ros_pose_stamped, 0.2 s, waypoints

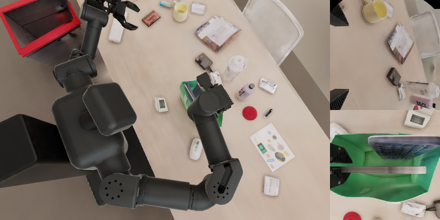R 470 -90 276, 9 5 -99, 100 2 9, 10. L 381 549 218, 72 -39 -58, -50 -87 -3, 108. Camera 160 -222 1215, 11 23 -97, 90 -44 0
right_pose: {position: {x: 0.4697, y: -0.0898, z: 0.2758}, orientation: {x: 0.698, y: 0.714, z: 0.050, w: 0.016}}
right_gripper: {position: 0.0097}
left_pose: {position: {x: 0.3806, y: 0.5494, z: 0.2176}, orientation: {x: 0.857, y: -0.236, z: 0.446, w: 0.103}}
left_gripper: {position: 0.1080}

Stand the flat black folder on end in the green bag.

right_pose: {position: {x: 0.4606, y: -0.0777, z: 0.2240}, orientation: {x: 0.699, y: 0.714, z: 0.043, w: 0.015}}
right_gripper: {position: 0.0000}
